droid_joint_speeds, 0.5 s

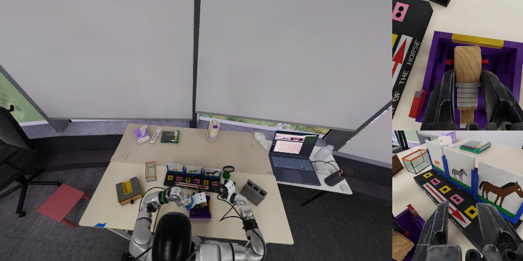R joints -16 -82 18 -3 74 6 38, 320 -173 154, 60 75 -28, 75 -64 -13, 29. L joints -70 19 -46 -14 -86 79 28, 233 -95 92, 21 -58 -78, -96 -27 -5, 26. Camera -56 -62 1019, 67 3 -74, 8 -100 3

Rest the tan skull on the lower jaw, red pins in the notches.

[0.53, 0.36, -0.11, -0.42, 0.70, -0.14, -0.09, 0.48, 0.03, 0.89, -0.36, -1.10, 1.28, -0.65, -0.81, 1.00]
